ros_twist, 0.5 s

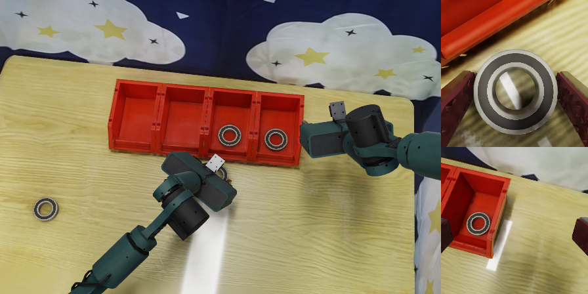R 529 -196 187, 59 17 -79, 28 -96 0, 85. L 447 24 16, 43 -27 -86, -53 -85 0, 55. Camera 60 -32 1170, 37 4 -93, 12 -99 0

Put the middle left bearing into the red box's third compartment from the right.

right_twist: {linear: {x: 0.000, y: 0.000, z: 0.000}, angular: {x: 0.00, y: 0.00, z: 0.00}}
right_gripper: {position: 0.086}
left_twist: {linear: {x: 0.031, y: 0.051, z: 0.174}, angular: {x: -0.07, y: -0.25, z: 0.61}}
left_gripper: {position: 0.043}
